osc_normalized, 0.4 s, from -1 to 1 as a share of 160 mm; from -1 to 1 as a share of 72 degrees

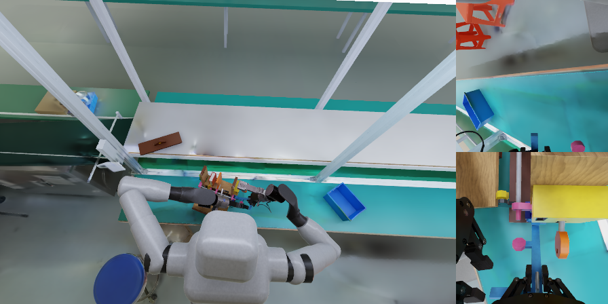R 316 -115 119, 13 37 -92, 95 -30 1, 14. L 259 -81 159, 4 -74 -67, 22 66 -72, 27. Camera 12 8 1196, 49 1 -87, 6 -100 2

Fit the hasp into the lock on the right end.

[-0.003, 0.001, 0.002, 0.000, 0.002, 0.001, 0.74, -0.005, -0.018, -0.017, 0.000, 0.000, 0.000, 0.23]
